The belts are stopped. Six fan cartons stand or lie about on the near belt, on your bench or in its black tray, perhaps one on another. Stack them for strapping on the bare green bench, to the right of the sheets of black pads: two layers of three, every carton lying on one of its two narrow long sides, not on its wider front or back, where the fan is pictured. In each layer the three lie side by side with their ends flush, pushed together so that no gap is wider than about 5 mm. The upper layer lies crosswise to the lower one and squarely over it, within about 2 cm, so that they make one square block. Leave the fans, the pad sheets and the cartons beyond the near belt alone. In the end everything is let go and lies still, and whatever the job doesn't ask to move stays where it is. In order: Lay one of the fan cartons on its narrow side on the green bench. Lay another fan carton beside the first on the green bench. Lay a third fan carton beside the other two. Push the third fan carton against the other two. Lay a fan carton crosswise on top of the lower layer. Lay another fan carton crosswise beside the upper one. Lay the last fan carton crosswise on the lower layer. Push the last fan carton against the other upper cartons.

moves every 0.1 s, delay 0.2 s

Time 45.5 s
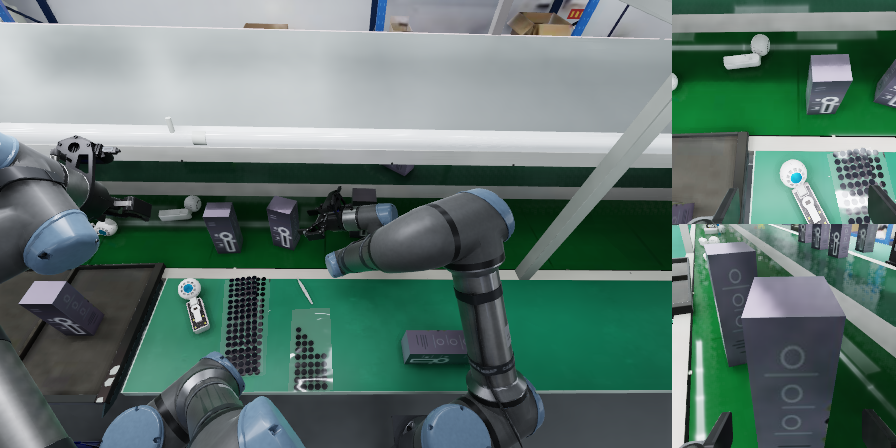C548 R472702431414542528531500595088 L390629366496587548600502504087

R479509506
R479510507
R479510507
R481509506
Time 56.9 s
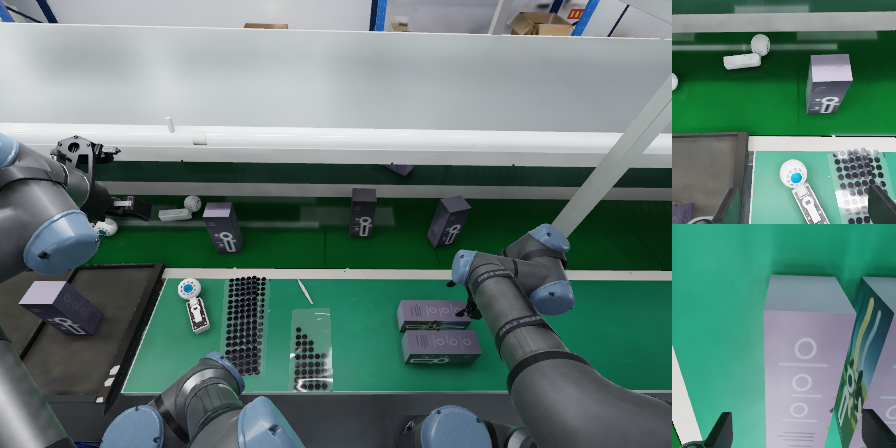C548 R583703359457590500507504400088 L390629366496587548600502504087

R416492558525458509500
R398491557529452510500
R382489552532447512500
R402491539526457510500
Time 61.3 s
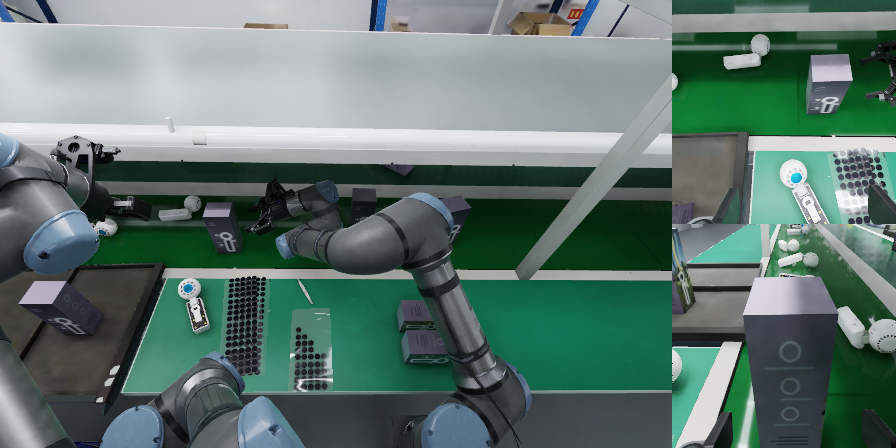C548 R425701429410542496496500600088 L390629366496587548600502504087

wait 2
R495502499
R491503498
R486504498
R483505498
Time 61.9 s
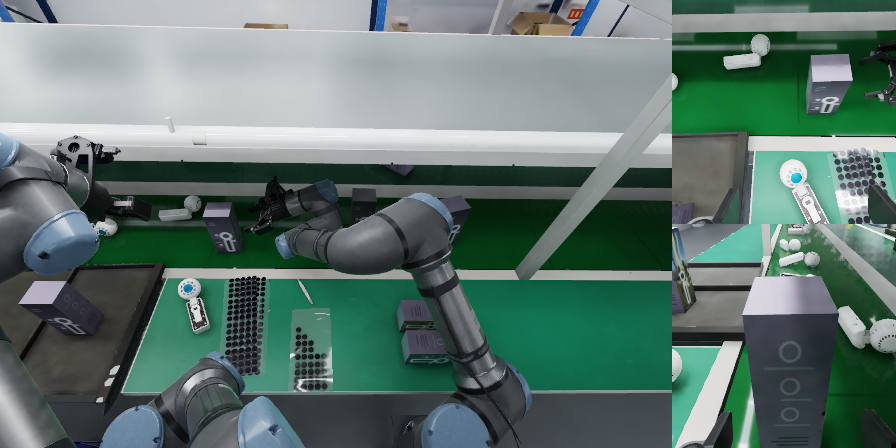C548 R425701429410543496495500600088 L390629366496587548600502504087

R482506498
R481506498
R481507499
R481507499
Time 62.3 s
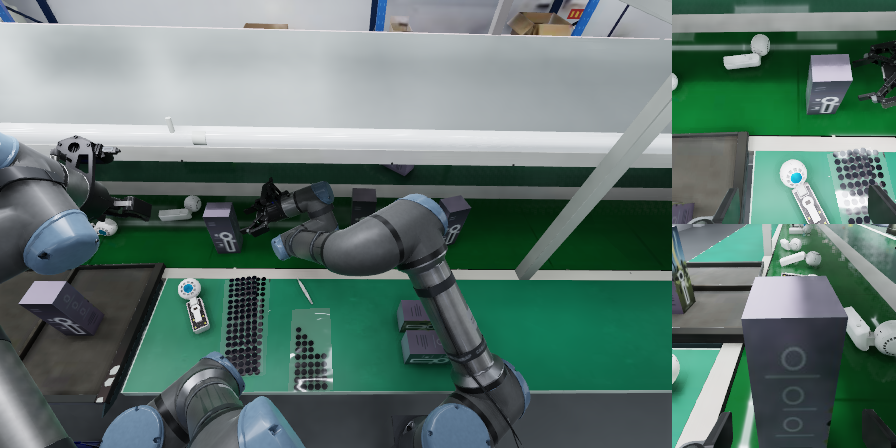C548 R421702429410543495495500600088 L390629366496587548600502504087

R481508499
R482508500
R482508500
R482509500
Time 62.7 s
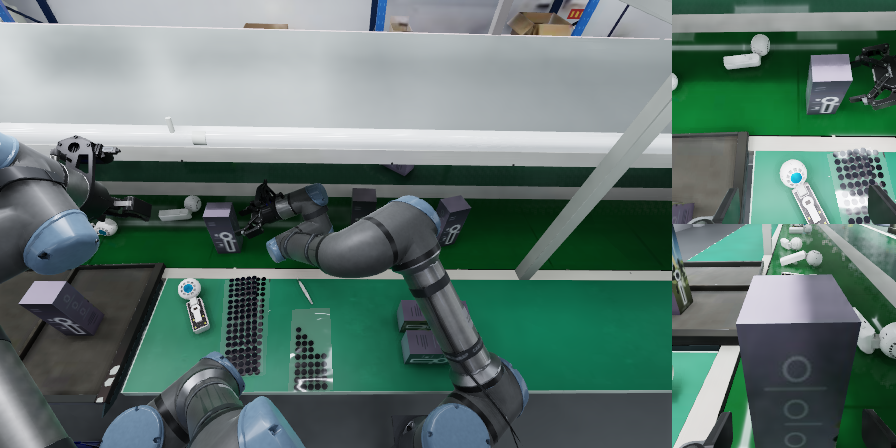C548 R416704428410543495495500600088 L390629366496587548600502504087

R483508500
R485507500
R489505500500501500460
R492503500500501500460
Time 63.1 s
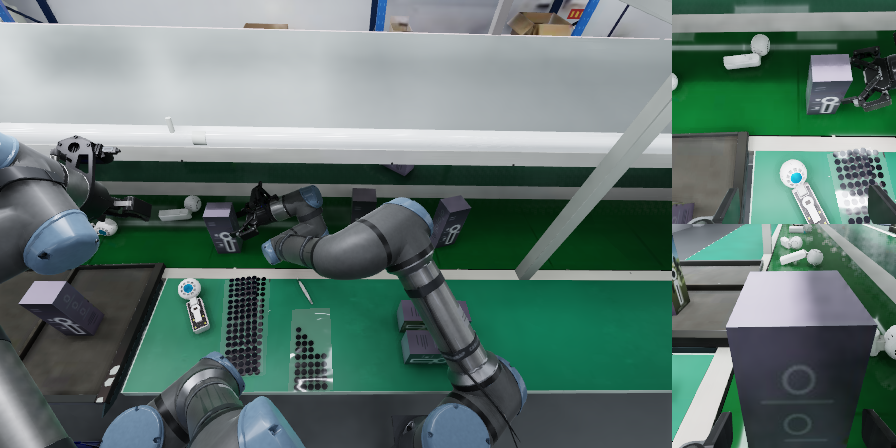C548 R412706428410543495495500600088 L390629366496587548600502504087

R495502500500501500460
R497501500
R498501500500500501460
R499501500500500500460
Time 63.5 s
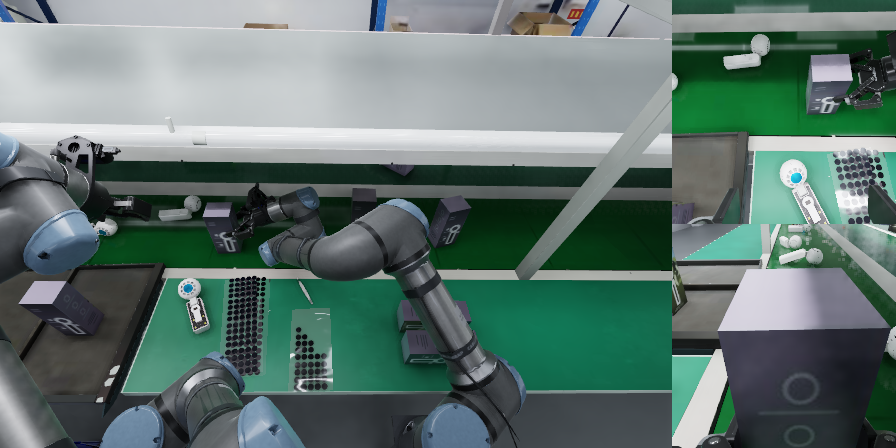C548 R410707428410543496496500600067 L390629366496587548600502504087

R499501500500500500460
R500501500500500500460
R500496500
R500491500
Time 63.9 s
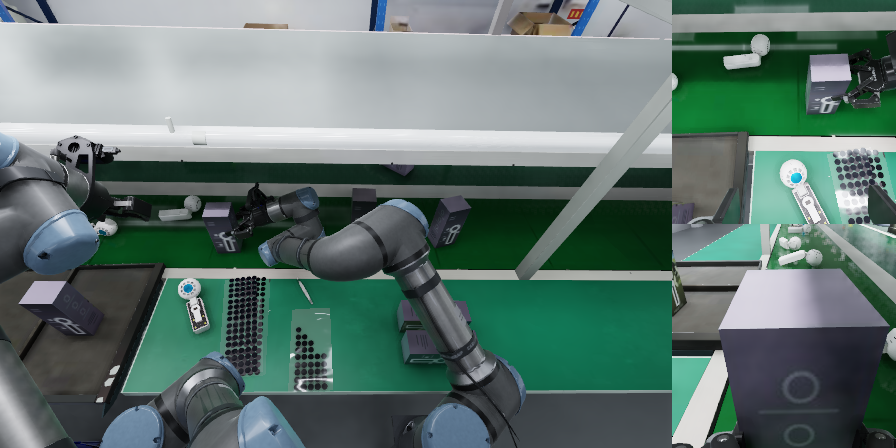C548 R410707428409542496496500600064 L390629366496587548600502504087

R500483493
R500474487
R500464471
R500459457
R500456446
R500454438
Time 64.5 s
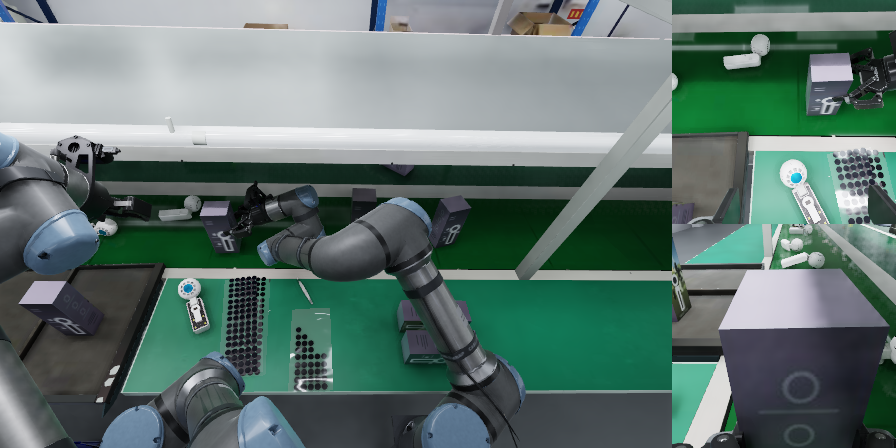C548 R410703425410543496496501600064 L390629366496587548600502504087

R500459442
R501464448
R501473462
R501480473
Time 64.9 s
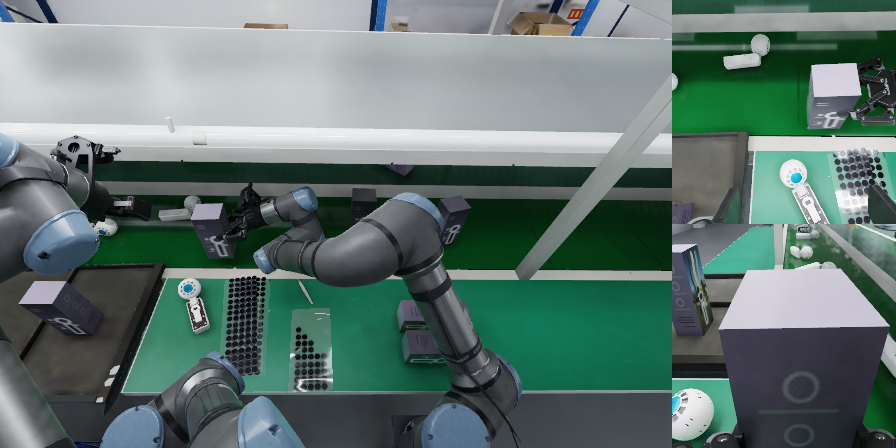C548 R409693412410543496496501600064 L390629366496587548600502504087

R501486483
R501491490
R501493495
R501495498
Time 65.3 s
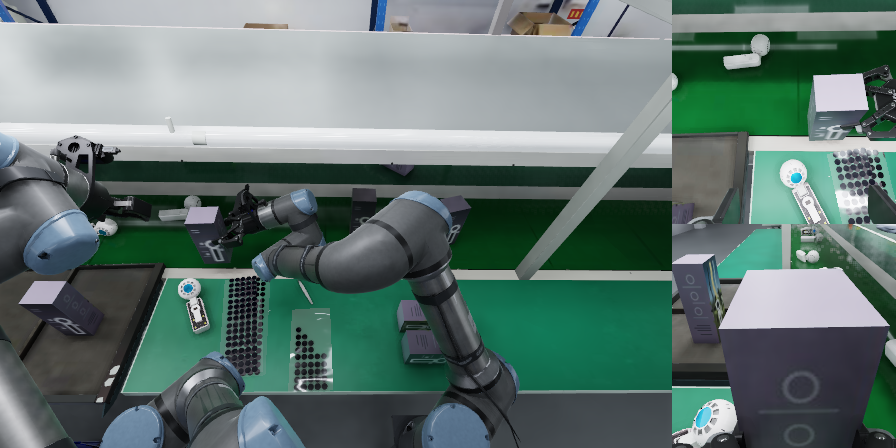C548 R410688404410543496496501600064 L390629366496587548600502504087

R501496499
R500496500
R500496500
R500496500
R500496500
R501496500
R501496500
R501497500
hold
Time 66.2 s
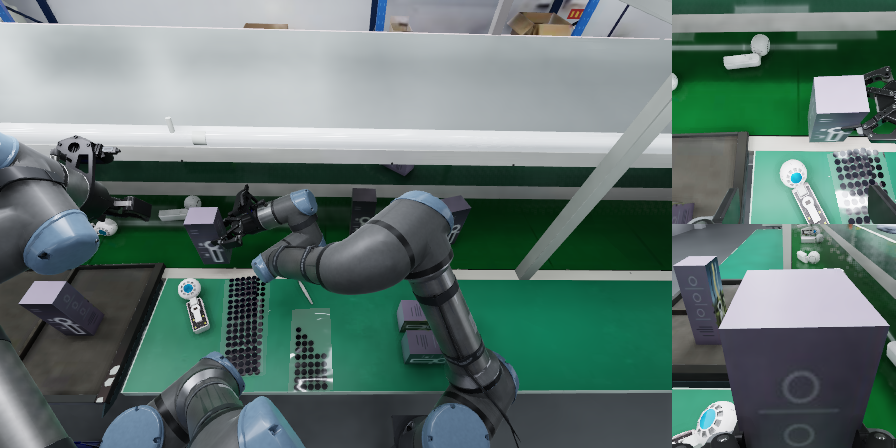C548 R410687403410543496496501600064 L390629366496587548600502504087

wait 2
R507495499498502499490
R526485495491507497490
R553473488482514494490
R585463478473522492490
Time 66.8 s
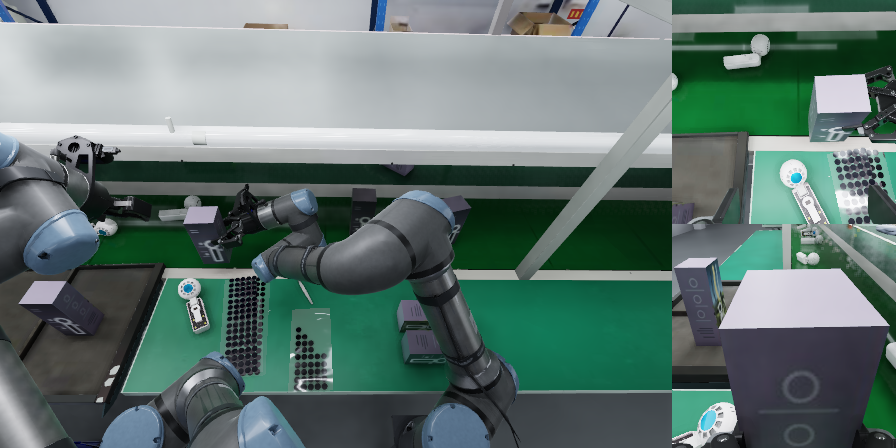C548 R410686403410543496496501600064 L390629366496587548600502504087

R612460465465528490490
R594469469471524491490
R605475459468527491490
R606484452468528491490
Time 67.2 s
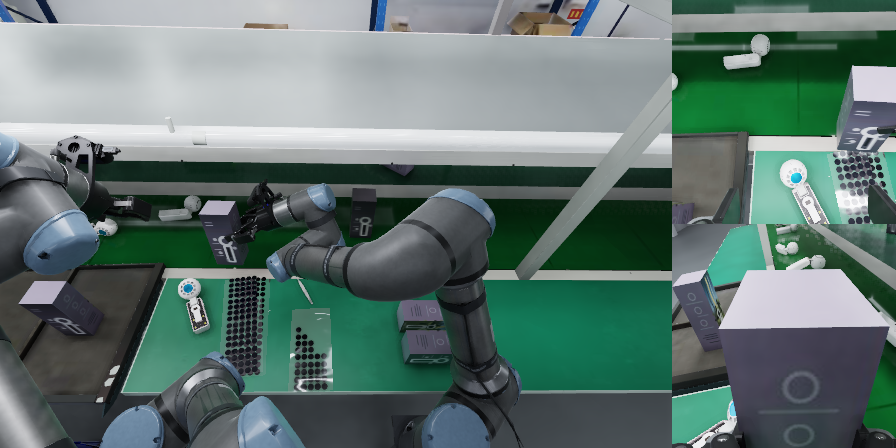C548 R427678399412548501512520597064 L390629366496587548600502504087

R605491449469528492490
R589497455474523494490
R562501467482516496490
R538502480489510497490
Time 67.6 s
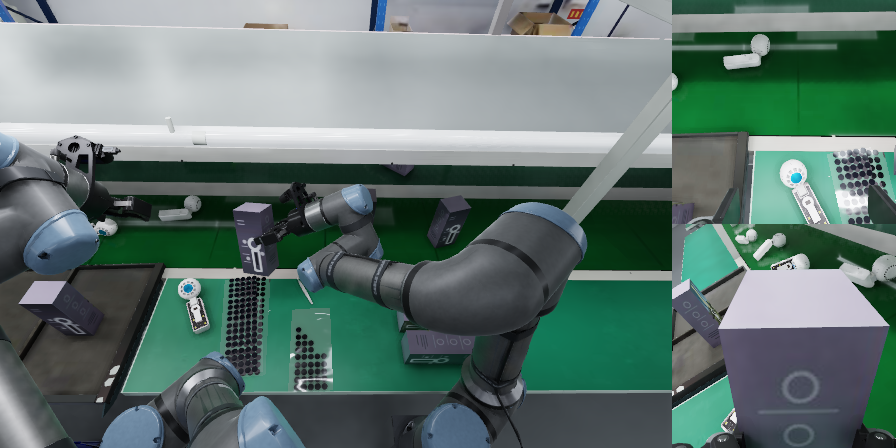C548 R452673389417555507535542584064 L390629366496587548600502504087

R520502489494505498490
R509502495497503499490
R504501498
R502501499
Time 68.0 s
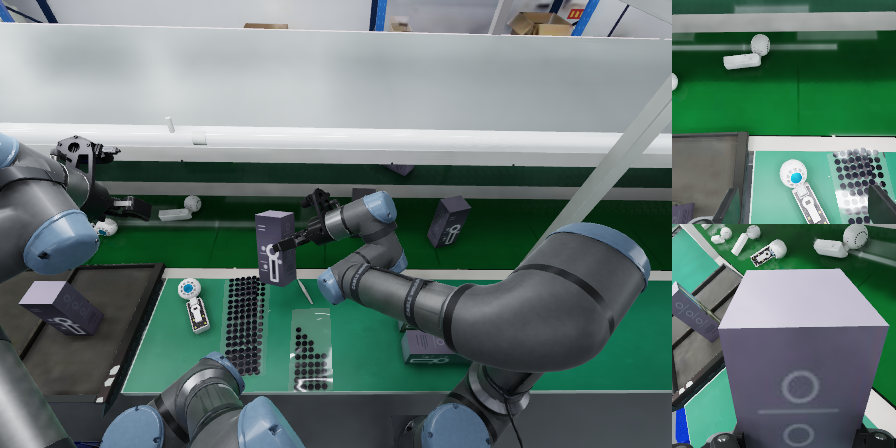C548 R464673383420559509545550574064 L390629366496587548600502504087

hold
hold
hold
hold
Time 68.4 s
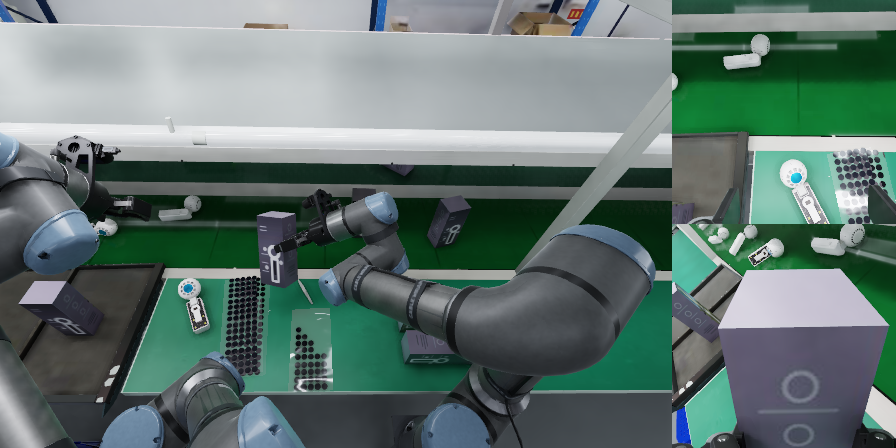C548 R465673382420559509546550573064 L390629366496587548600502504087

R503503503498501499490
R513507509494506498490
R529514518488513497490
R548521527480521495490
R569529535472530493490
R590536539464539492490
R609541539458548491490
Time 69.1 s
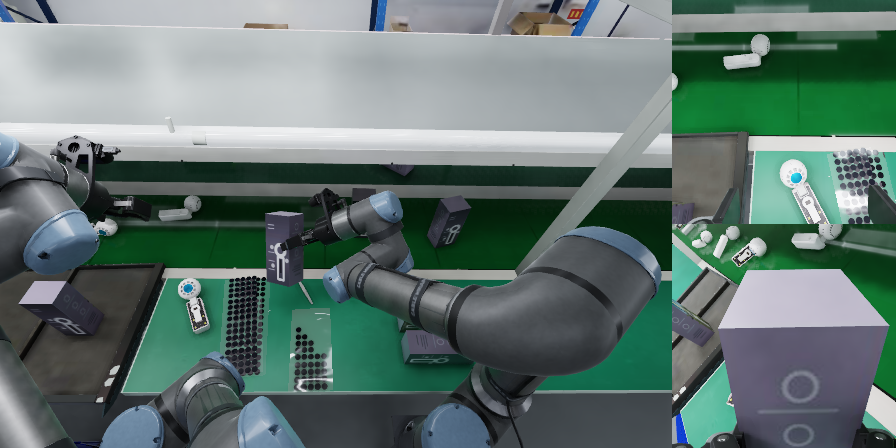C548 R471676386422562511553555564064 L390629366496587548600502504087

R625545535453555491490
R601535524463544494490
R609537517460548494490
R617538507458552495490
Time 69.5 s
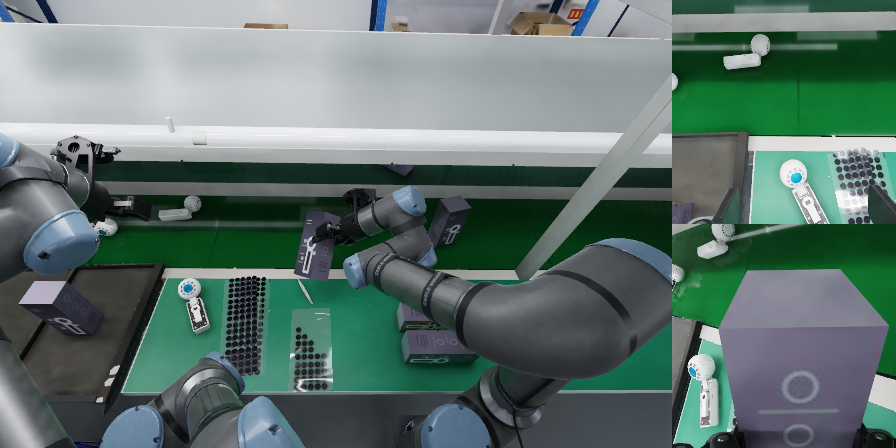C548 R495686395433572516574564520064 L390629366496587548600502504087

R631540497453559495490
R606532494463548496490
R609531484461551496490
R609529475461553497490
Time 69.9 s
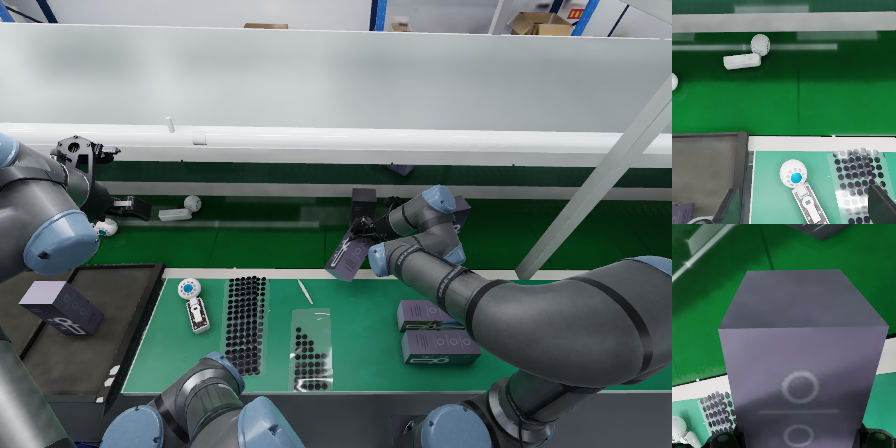C548 R522695399444581515574558466064 L390629366496587548600502504087

R612529465459556497490
R611527457459557497490
R601524453461554498490
R587519453466548498490
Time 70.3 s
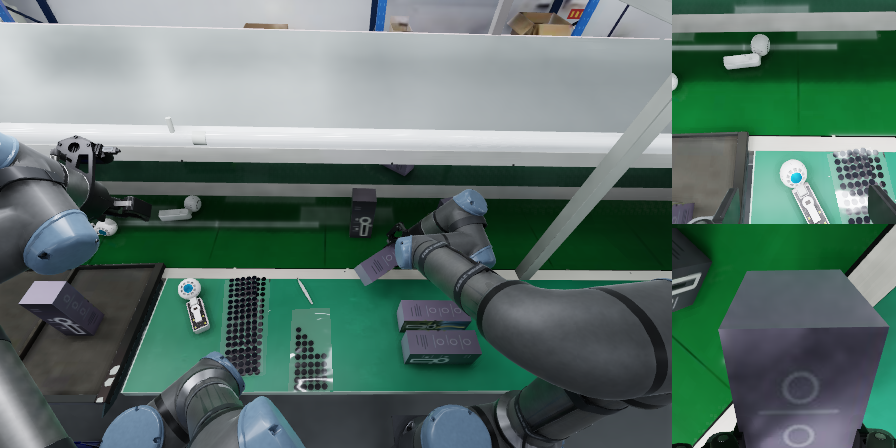C548 R549702394453587510551536422064 L390629366496587548600502504087

R569515458472540499490
R549510468479529499490
R531506479487519499490
R517503488492511500490
